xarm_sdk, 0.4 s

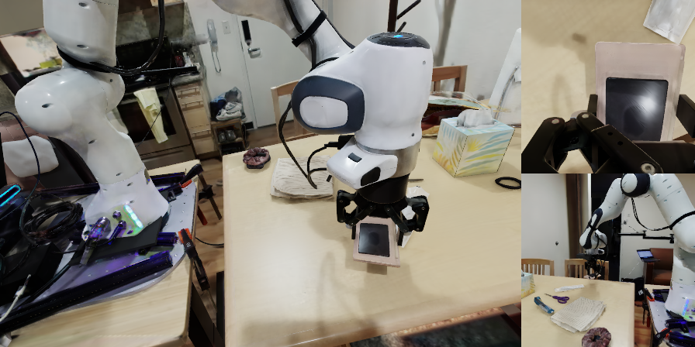R 517 -291 73, 0 0 -100, 87 -50 0, 75. Camera 304 -603 471, 6 84 -53, 97 -17 -17
arm.set_servo_cartesian([517.0, -291.3, 72.8, 180.0, -0.2, 60.3])
arm.set_gripper_position(716)

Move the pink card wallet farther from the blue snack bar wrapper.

arm.set_servo_cartesian([657.0, -309.7, 85.8, 180.4, -0.2, 62.3])
arm.set_gripper_position(338)
